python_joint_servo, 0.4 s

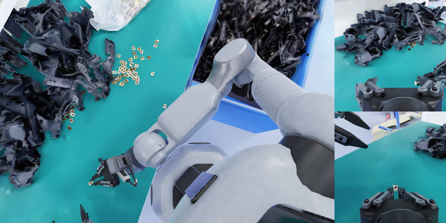R joints -17 68 -62 106 57 -29 18, 323 237 38, 30 75 -59, 93 -38 -2, 10. L joints 121 -71 -70 -136 -27 30 28, 294 324 133, 77 -23 -59, -27 -96 2, 90. Camera 182 10 906, 14 -15 -98, -72 -69 0
right.servo_j([-0.301, 1.195, -1.080, 1.847, 0.989, -0.498, 0.322])
right.gripper.move(0.010)
left.servo_j([2.118, -1.231, -1.228, -2.378, -0.465, 0.523, 0.494])
left.gripper.move(0.090)

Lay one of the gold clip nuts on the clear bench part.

right.servo_j([-0.280, 1.204, -1.110, 1.831, 0.974, -0.499, 0.289])
right.gripper.move(0.000)
